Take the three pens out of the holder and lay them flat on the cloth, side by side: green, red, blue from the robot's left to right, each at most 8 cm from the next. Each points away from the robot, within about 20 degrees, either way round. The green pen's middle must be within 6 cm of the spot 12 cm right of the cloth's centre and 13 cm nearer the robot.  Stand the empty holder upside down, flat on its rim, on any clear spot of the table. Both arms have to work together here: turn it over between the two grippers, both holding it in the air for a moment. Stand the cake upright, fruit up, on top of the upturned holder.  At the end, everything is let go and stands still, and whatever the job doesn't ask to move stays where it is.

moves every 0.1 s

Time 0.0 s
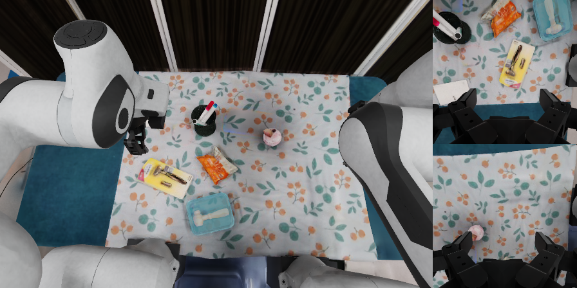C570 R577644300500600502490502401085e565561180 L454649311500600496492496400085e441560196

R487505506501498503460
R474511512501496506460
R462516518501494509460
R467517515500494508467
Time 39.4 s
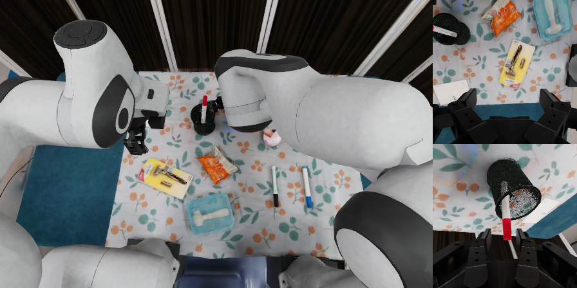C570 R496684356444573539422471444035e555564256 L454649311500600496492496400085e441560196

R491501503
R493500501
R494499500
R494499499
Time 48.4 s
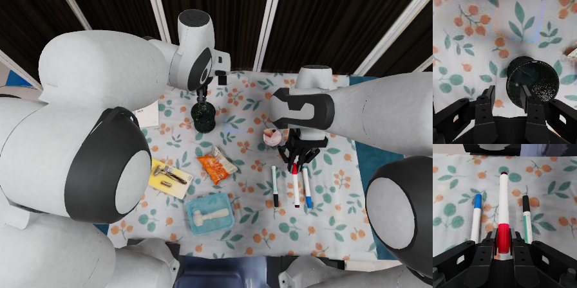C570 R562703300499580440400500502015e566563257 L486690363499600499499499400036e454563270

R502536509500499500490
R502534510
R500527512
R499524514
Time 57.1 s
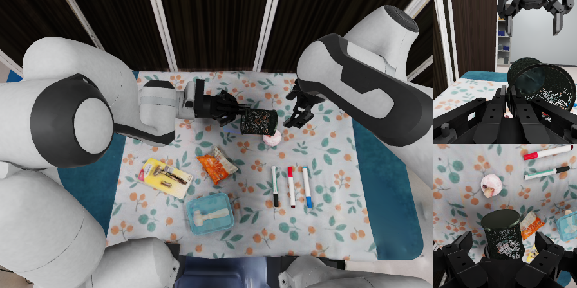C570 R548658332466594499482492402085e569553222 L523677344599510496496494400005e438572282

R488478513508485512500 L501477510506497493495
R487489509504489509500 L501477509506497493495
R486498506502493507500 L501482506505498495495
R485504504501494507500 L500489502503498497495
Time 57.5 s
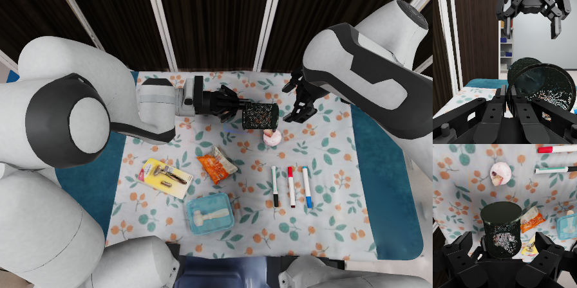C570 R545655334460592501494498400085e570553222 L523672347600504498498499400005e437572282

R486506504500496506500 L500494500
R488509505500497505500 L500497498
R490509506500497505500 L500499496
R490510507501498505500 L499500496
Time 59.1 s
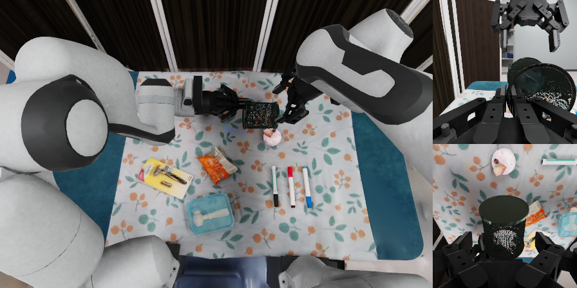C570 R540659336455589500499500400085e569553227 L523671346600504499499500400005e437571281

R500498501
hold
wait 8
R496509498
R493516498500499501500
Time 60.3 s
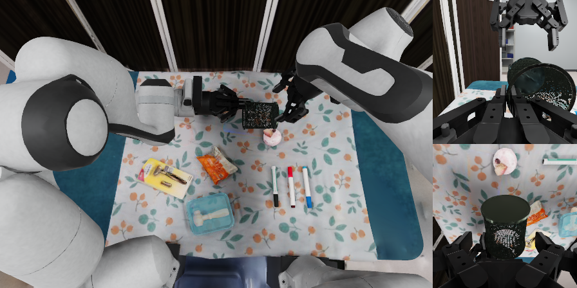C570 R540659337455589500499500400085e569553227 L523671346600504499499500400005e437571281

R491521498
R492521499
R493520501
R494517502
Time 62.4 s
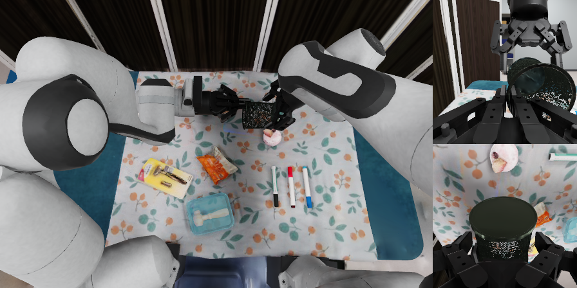C570 R535670336454589500500500400085e567554233 L523671346600504499499500400005e437571281

hold
hold
hold
hold
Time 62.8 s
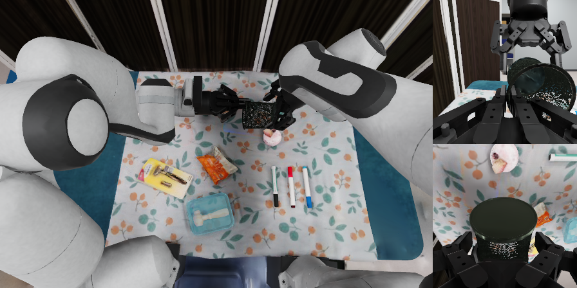C570 R535670336454589500499500400085e567554233 L523671346600504499499500400005e437571281

R499499500500500500460
R500499500500500500460
R500499500500500500460
R500499500500500500460
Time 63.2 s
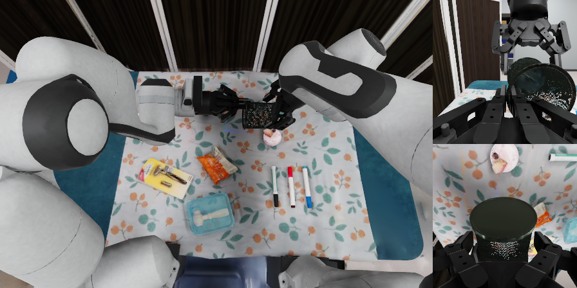C570 R535670336454589500499500400081e567554233 L523671347600504499499500400005e437571281

R500499500500500500460
hold
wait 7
L493499500500501500533
L486499500500501500533
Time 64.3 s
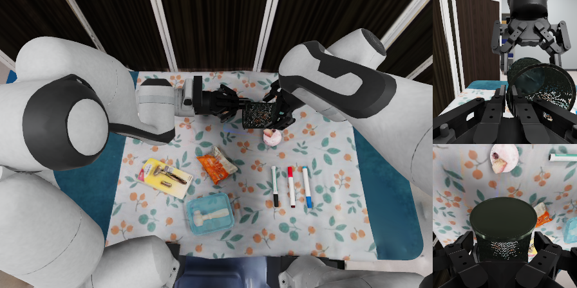C570 R535670336454589500499500400081e567554233 L523671347600504499499500400012e437571281

L471498499500500500531
L458496499500500500522
L449494497499500500513
L458493497
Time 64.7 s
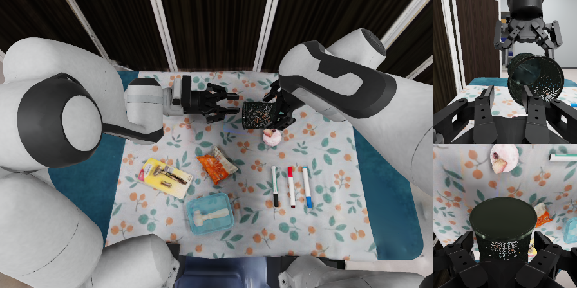C570 R535670336454589500499500400081e567554233 L512673347600505498498500400038e434571281

R506502501500500494490 L459490493499500505500
R512505502500500489490 L460487489499501509500
R517507503500500484490 L457485486500501512500
R520508505500501481490 L453482483500501516500
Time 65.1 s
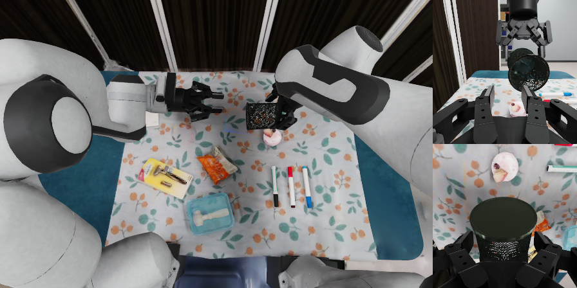C570 R539671336463593500501500400081e567554233 L501672348599513497497501400038e432568276

R521509506500502480490 L450482479500500519500
R520509506500502481490 L455484479499500518500
R520510507500502481490 L456486478499499520500
R522511508500502480490 L456488478500499521500
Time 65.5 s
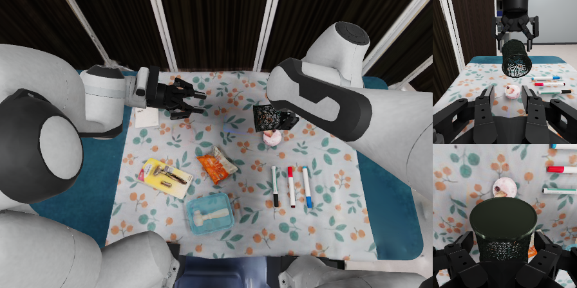C570 R545673336481598499501499400081e567554233 L487668345595529495495500400038e434562266

R520511509501502481490 L459490479500499520500
R520512510501502481490 L457490479500498520540
R521514511501502480490 L455491479500498521540
R519513511500502482490 L458492480500498520540
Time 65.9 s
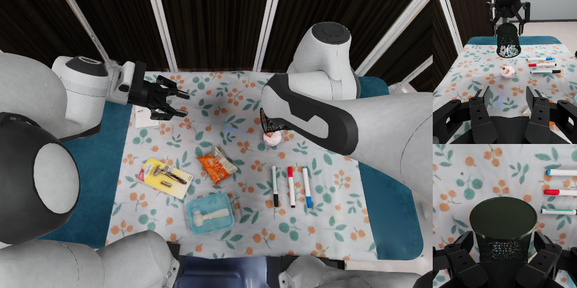C570 R550675337498600500501500400081e566555234 L476665342589545495494500400050e437558257

R519514511500502481490 L457491480500498520535
R521514511500502480490 L456491479500499520526
R520513510500502481490 L459492480500499519517
R520512509499502481490 L457492480500498519509
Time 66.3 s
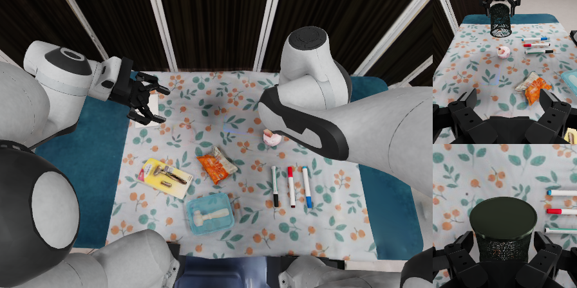C570 R557678339518598501501500400081e565556238 L461662338578563494492500400085e441555247

R520511509499502480490 L456492480501498520500
R519510508499502481490 L459493480501498519500
R519511509500502480490 L458492480501498520500
R519511509500502479490 L456492480501498520500
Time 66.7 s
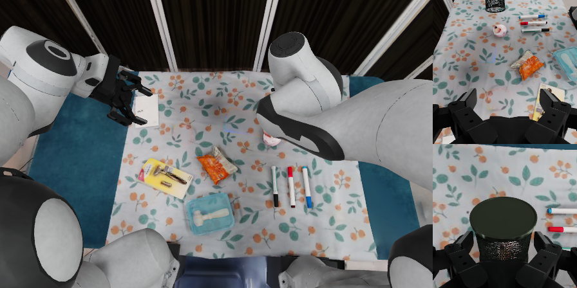C570 R563680340535594500501500400081e564557242 L448659336564576494492499400085e443553240

R518511508500502480490 L459493481500498519500
R519511509500502479490 L458493480501498519500
R520511510500502478490 L456493480501499520500
R519510510500501480490 L460494481501499518500
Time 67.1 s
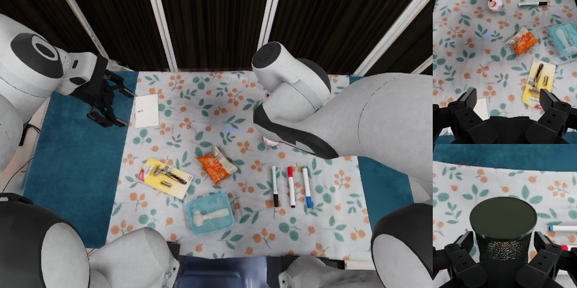C570 R569683340552586499500499400081e562559247 L435657333549587494491498400085e446553234

R520510511501501479490 L458494480501499519500
R522510511501501478490 L457494480501499520500
R521509511501502479490 L460494481501498518500
R521509511502502479490 L459494481501498519500
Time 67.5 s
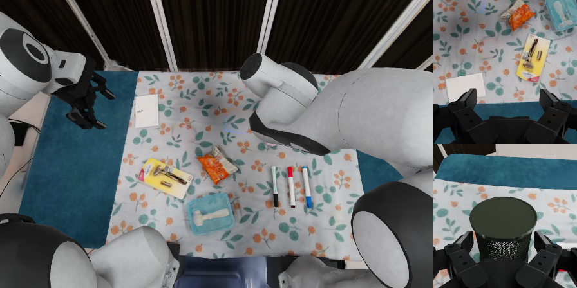C570 R574685341565576499500498400081e560562253 L424654330534594494490497400085e449553231

R522509512502501478490 L457494480501499520500
R521508512502501478490 L460495481501499518500
R521511512502501478490 L459494480501499519500
R522513513502501477490 L458494480501499520500
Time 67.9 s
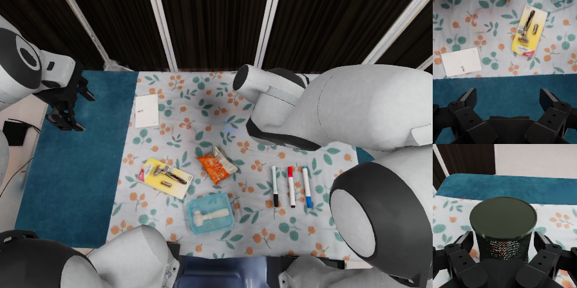C570 R580688342579562498499498400081e557566260 L409651327514599495490496401085e451553227

R521513513502500478490 L461495481501499519500
R517522512502500481490 L475498484501499513500
R512528511502500485490 L489501487501499507500
R509529511503500488490 L497503490501499504500
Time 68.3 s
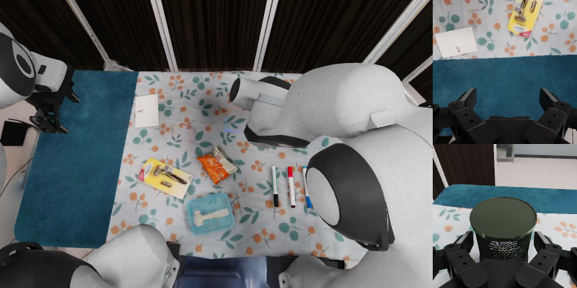C570 R584694343586551497498497400081e553573268 L401649325503600496490496401085e453553225

R508527510503500489490 L500504491501499503500
R507521510503499490490 L500505492501499503500
R506512510503499492490 L500504492500499503500
R504509509503499493490 L500504492
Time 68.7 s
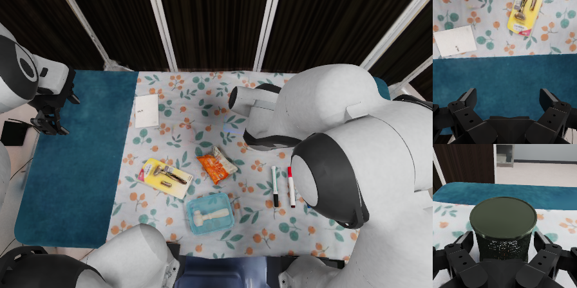C570 R586701343588547497498497400081e551578273 L401650324502600496491496401085e454554224

R503507509503499494490 L500502494
R503507508503499494490 L499500497
R503508508503499494490
R503509507503499495490
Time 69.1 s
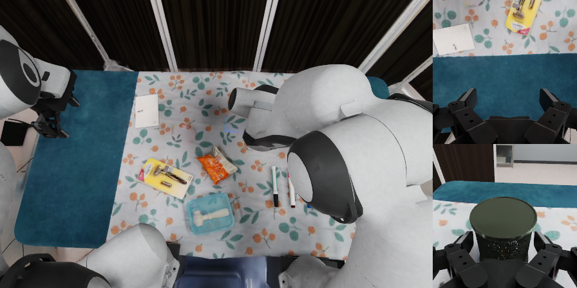C570 R586704344589546497498497400081e551580275 L401650322500600496491496400085e456554222

R504509507503499495490
R504508507502499495490
R503505508502499495490
R503503508503499495490
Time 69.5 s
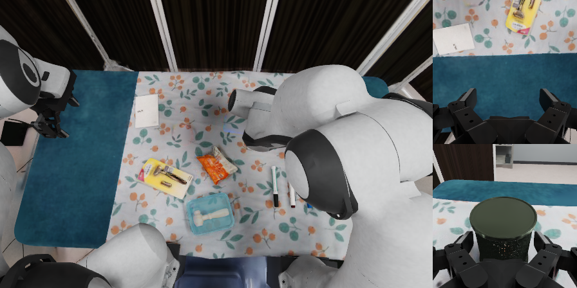C570 R586706344589546496497497400081e550581276 L401650322500600496491496400085e456554222

R503502507503499496490
R503502507503498496490
R503502506502498496490
R502502505502499496490
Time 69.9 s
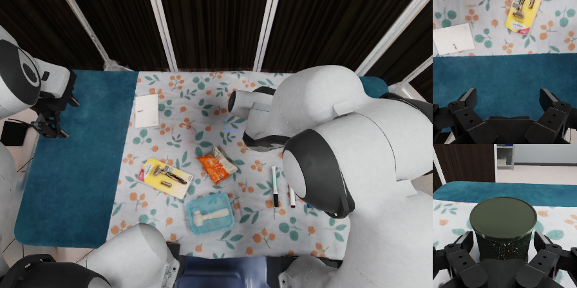C570 R586706344589545497498498400081e550582276 L401650322500600496491496400085e456554222

R501502504501499497490
R500501503
hold
hold
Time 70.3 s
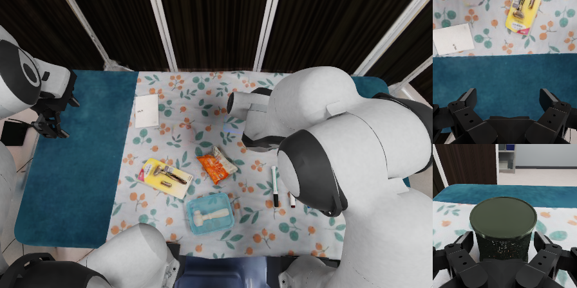C570 R586706345591542499499499400081e548583277 L401650322500600496491496400085e455554223

hold
hold
hold
hold
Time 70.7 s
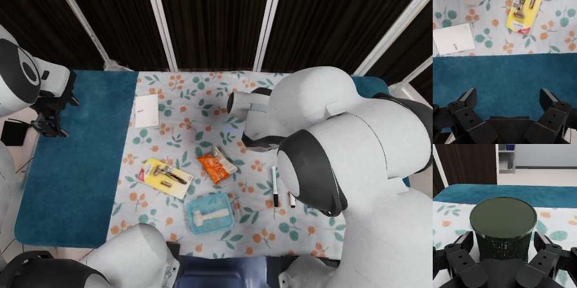C570 R586706346591542499499499400081e548583277 L401650323500600496491496400085e455554223

hold
hold
R501500499500500501514
hold
hold
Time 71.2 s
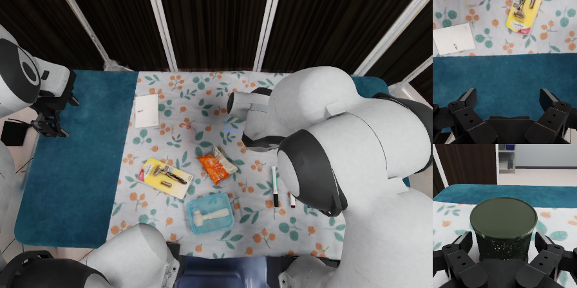C570 R586706346591542499499499400085e548583277 L401650323500600496491496400085e455554223

hold
hold
hold
hold
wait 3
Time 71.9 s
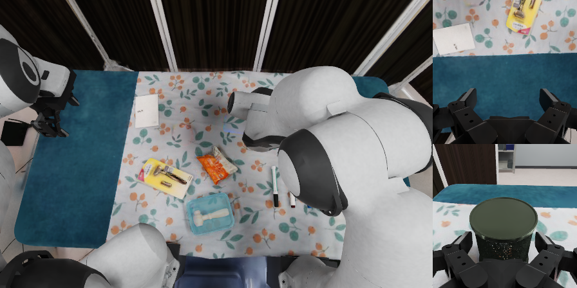C570 R587706346591542498499499400085e548583277 L401650323500600496491496400085e455554223

R490500499
R481499499
R468490497501502503500
R458480496502504506500
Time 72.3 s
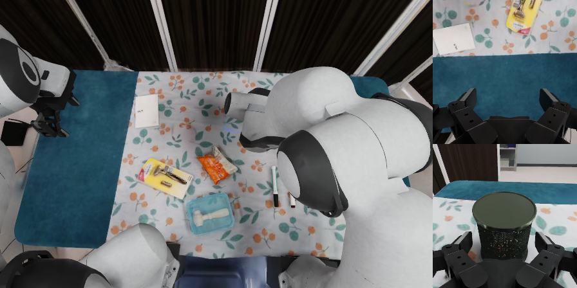C570 R582707346590545500500500400085e548582276 L401650323500600496491496400085e455554223

R460476494504507512500
R466475492505510517500
R475480490505511521500
R482486488504512524500
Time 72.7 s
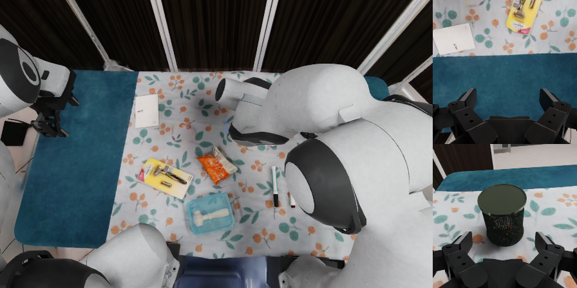C570 R572702346583556497493505400085e549578272 L401650323500600496491496400085e455554223

R487491486504511525500
R487493485503511525500
R485493484503510525500
R482493484504510525500
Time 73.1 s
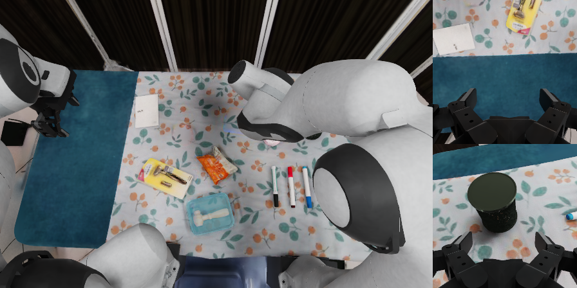C570 R568700344564577493478509403085e556570266 L401650323500600496491496400085e455554223

R481493484504510526500
R481492484504510526500
R482492485504509526500
R482491485505509525500
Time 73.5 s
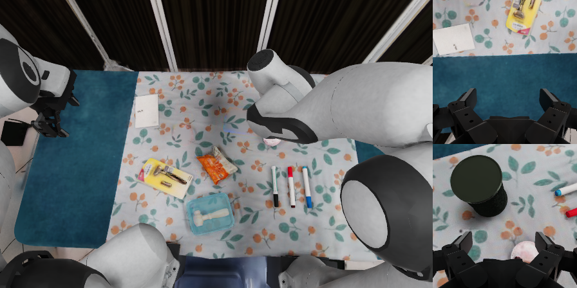C570 R563699343545589492467508406085e561566260 L401650323500600496491496400085e455554223

R481492485505509525500
R481493485505509525500
R480496485505509525500
R479499486505509525500
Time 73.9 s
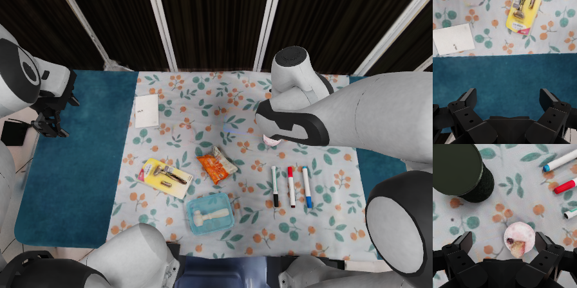C570 R558698340520598495456505411085e565562254 L401650323500600496491496400085e455554223

R481507487504506519500
R484512489503503512500
R486515491501501507500
R487515493500500506500
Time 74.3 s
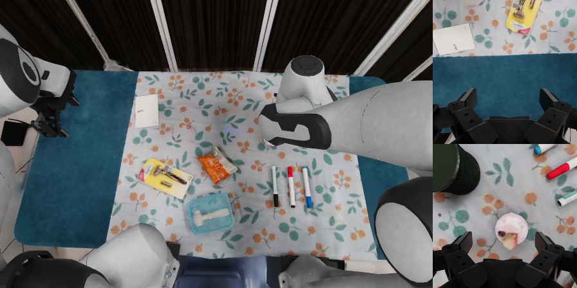C570 R554700337505600499450502414085e566561252 L401650323500600496491496400085e455554223

R488514496500500505500
R490514498500500505500
R491513499500500504500
R492513499500500504500
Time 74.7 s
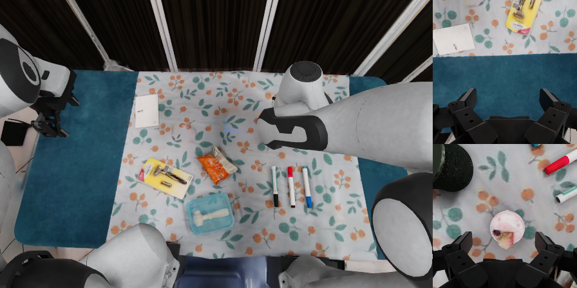C570 R552703337503600500449501414085e566561253 L401650323500600496491496400085e455554223

R492513499500500504500
R492511499500500504500
R493509500499500503500
R495506500
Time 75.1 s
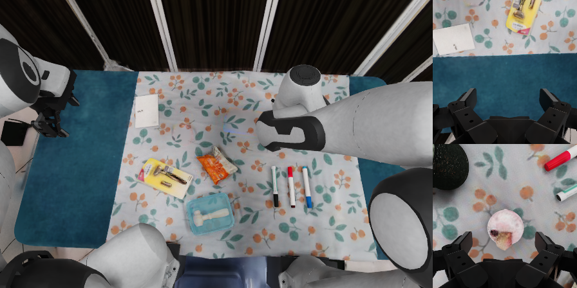C570 R551705336502600500448501414085e566562254 L401650323500600496491496400085e455554223

R495505501
R495504501
R495504501
R496504502
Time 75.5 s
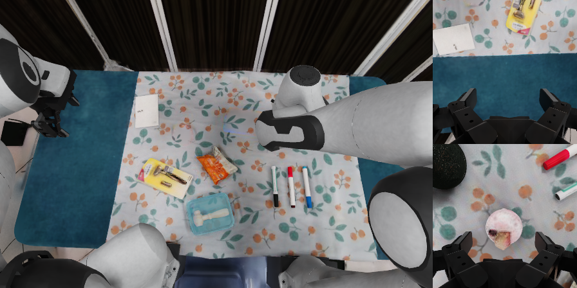C570 R551706336501600500448500414085e566562255 L401650323500600496491496400085e455554223

R497503502
R499502503
R499500503
R500499502
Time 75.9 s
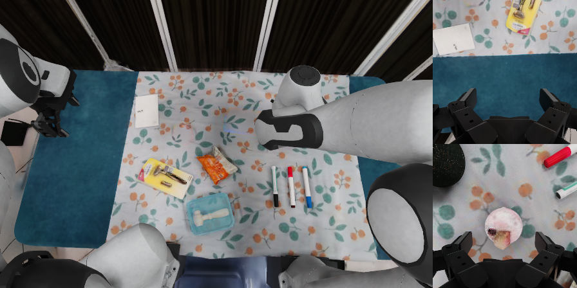C570 R550707336500600499449499414085e566563256 L401650323500600496491496400085e455554223

hold
hold
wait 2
R500514499
R500529499
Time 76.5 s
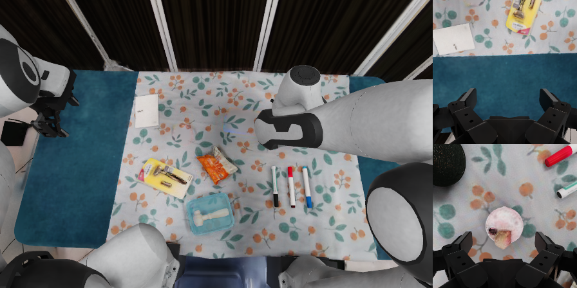C570 R550707337500600499449499414085e566563257 L401650323500600496491496400085e455554223

R500541499
R500548500
R502537501
R503522503
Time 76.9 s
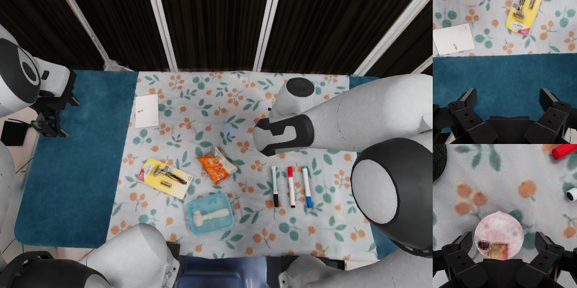C570 R549719335498600498449497414085e566568264 L401650323500600496491496400085e455554223

R503509505
R503500506502499498500
R503498505502499498500
R503498503502499498500
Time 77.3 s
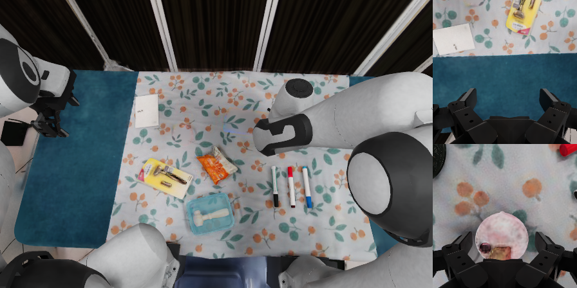C570 R550720336498600499449498414085e566569266 L401650323500600496491496400085e455554223

R503499501501500498460
R501499500501501498460
R500499499500501499460
R499499499500501499460
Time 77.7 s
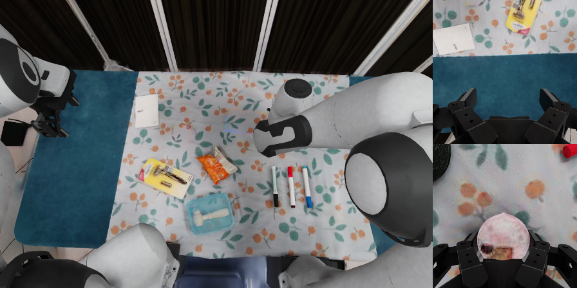C570 R550720337500600499450499414062e565569266 L401650323500600496491496400085e455554223

R500499499500501500460
R500499498500501500460
R500499498500500500460
R500500498500500500460
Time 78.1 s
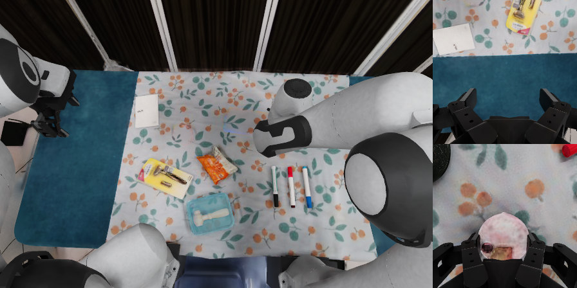C570 R550720337500600500449500414053e565569266 L401650323500600496491496400085e455554223

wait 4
R501477498
R501455499
R506435500
R510422499
